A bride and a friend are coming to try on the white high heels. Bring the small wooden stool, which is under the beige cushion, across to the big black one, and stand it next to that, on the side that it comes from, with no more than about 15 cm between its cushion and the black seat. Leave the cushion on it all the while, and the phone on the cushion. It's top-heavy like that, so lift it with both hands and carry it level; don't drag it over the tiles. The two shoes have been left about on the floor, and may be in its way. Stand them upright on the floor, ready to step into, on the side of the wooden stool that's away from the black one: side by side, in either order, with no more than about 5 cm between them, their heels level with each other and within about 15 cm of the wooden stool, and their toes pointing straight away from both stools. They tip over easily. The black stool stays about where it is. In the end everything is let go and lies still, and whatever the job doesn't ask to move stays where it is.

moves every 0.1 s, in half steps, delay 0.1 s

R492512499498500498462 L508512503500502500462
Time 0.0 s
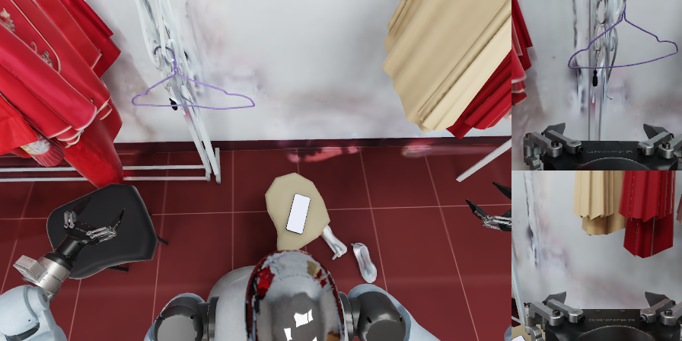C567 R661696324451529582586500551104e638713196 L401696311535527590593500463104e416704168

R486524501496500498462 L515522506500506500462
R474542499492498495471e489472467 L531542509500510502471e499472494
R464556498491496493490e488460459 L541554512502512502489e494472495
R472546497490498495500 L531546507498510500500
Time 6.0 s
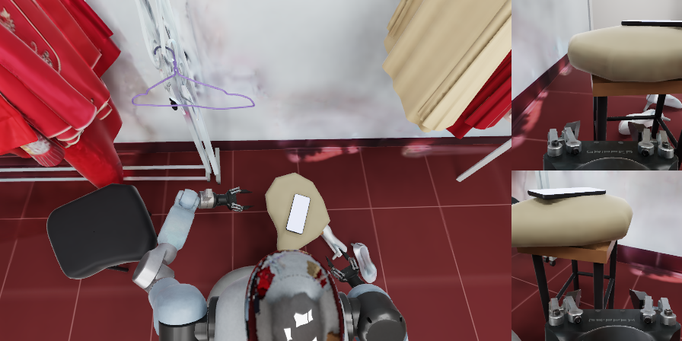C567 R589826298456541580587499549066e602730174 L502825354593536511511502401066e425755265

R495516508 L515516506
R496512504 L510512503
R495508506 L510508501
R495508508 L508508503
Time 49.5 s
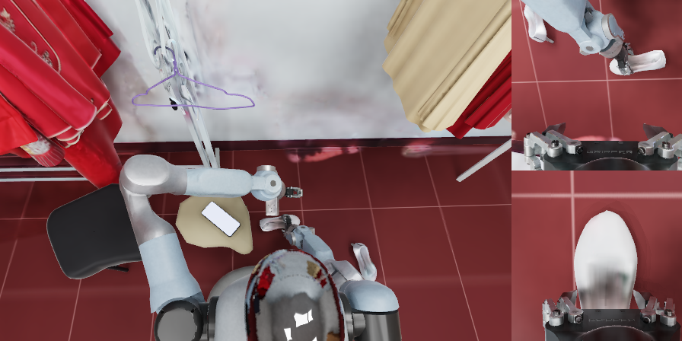C567 R542908340474586544507547412083e580768258 L537780341531593519405529512103e432674318

R496500500500500500506
hold
hold
hold
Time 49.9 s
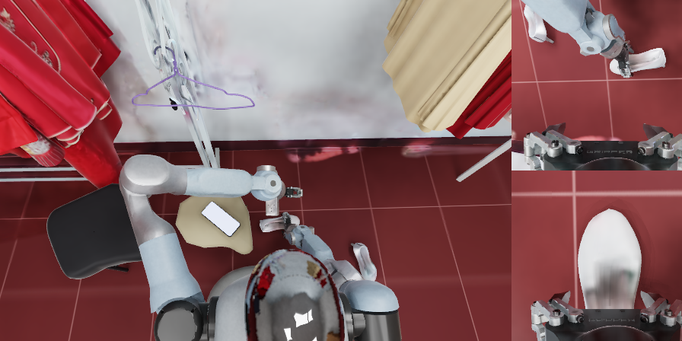C567 R541908340474586544507547412094e580768257 L537780341531593519405529512103e432674318

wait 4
R505488494 L498500500
R507476489 L498500502
R510456477 L500500500
R509440471
R497430474
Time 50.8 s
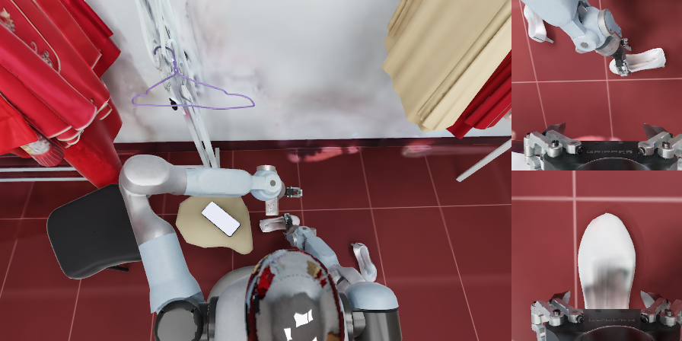C567 R543903336475587543507546412094e586768250 L537780341531593519405529512103e431674318

R484426476
R480438482
R480442482502498502509e535490470
R482446480500498500509e531490475
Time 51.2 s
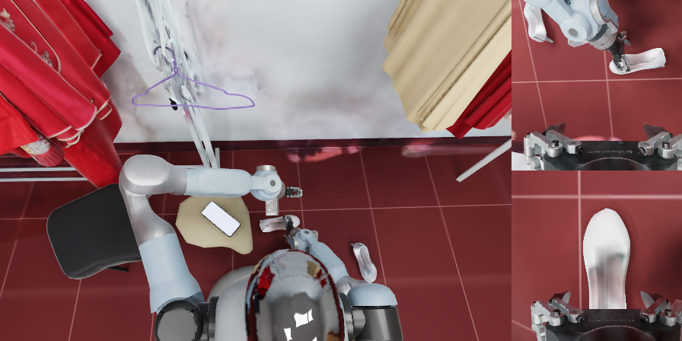C567 R541889331475586544507547412096e595766239 L537780341531593519405529512103e431674318

R480452482500498500507
R480460484
R489470487
R493476489
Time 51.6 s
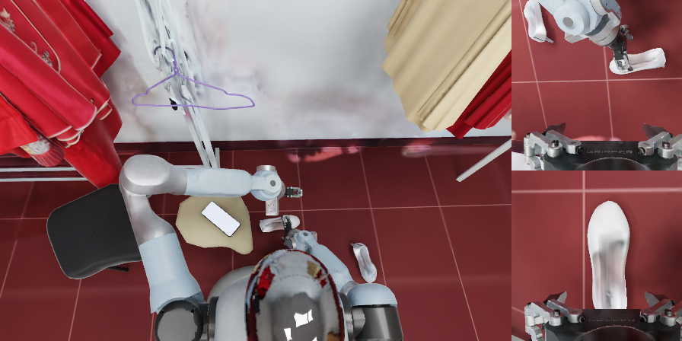C567 R538881328474586544507547412103e599765236 L537780341531593519405529512103e431674318

R495480489
R495484491
R497488492
R499490494
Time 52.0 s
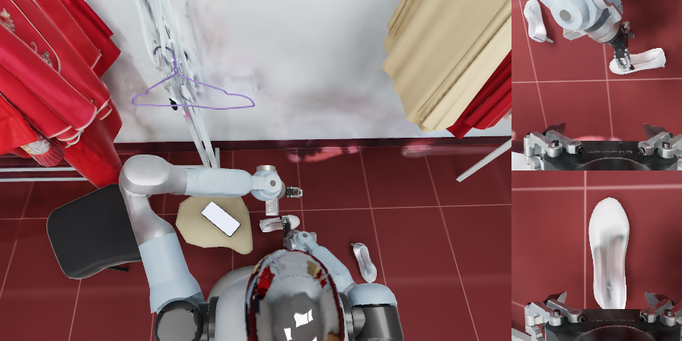C567 R536878327474586544507547412103e600764234 L537780341531593519405529512103e431674318

R499490492
R499490492
R499492494
R500494496
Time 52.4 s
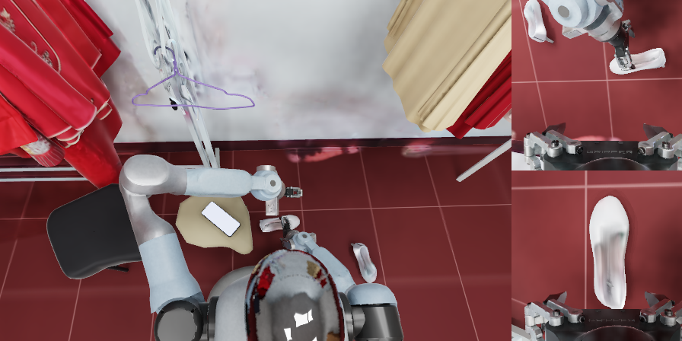C567 R536876326474586544507547412103e601764233 L537780341531593519405529512103e431674318

R502498496
R502500496
R504502496
R504502496
R504502496
hold
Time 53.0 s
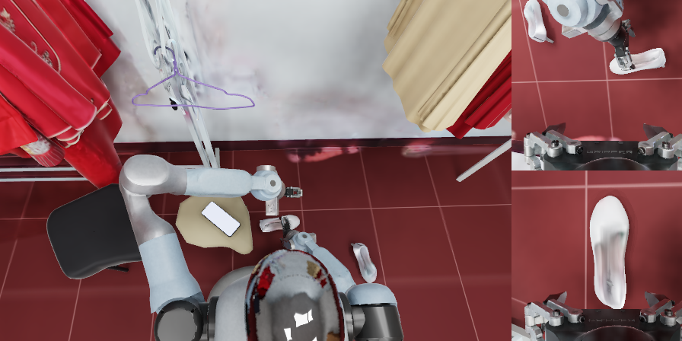C567 R536875326474586544507547412103e601764232 L537780341531593519405529512103e431674318

hold
hold
R507494495498504502500
R515490492496508502500
R530480487492516501500
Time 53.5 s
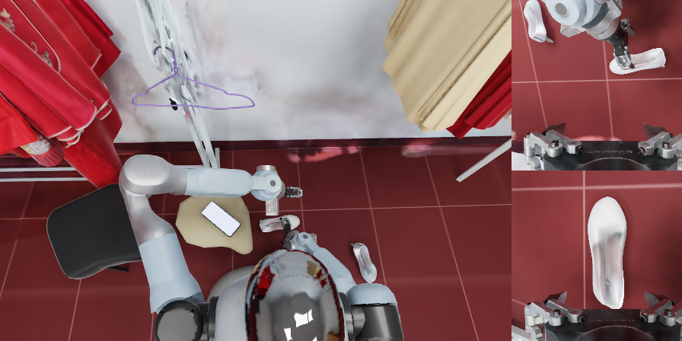C567 R537874324475587543505545411103e602763231 L537780341531593519405529512103e431674318

R536472484488522501500
R546462479486526503500
R551454477484530502500
R557452476484532500500
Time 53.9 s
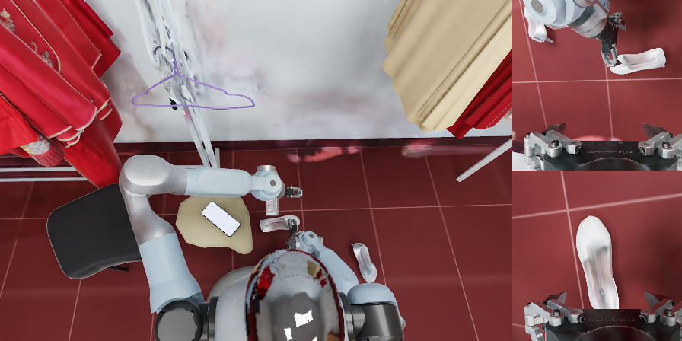C567 R547868318483592536488535407103e604762226 L537780341531593519405529512103e431674318

R553452477484532500500e486496458
R557458476484532500500e477500455
R557462478486532503500
R539476490494520501500
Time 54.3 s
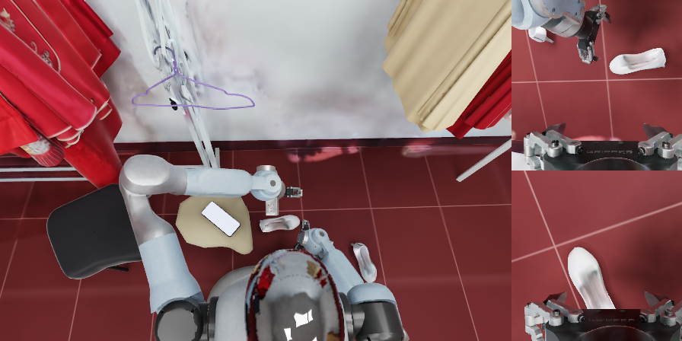C567 R557859312490595528467523409103e602761219 L537780341531593519405529512103e431674318

R545486497494516501500e474504475
R557492490490522503500e464508474
R555492496492520501500
R557500498492516501500
